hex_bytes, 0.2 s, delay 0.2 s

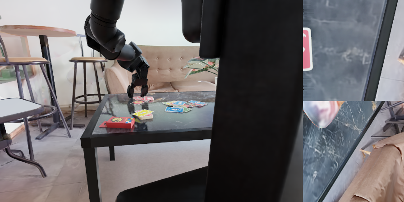R 565 14 964, -65 58 50, 61 0 79, 82. L -94 248 1010, -19 86 47, 92 -1 39, 54. Camera 256, 0 27 96, 100 0 0

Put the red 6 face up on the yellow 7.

80080080080080080000080F7BE805801805801754
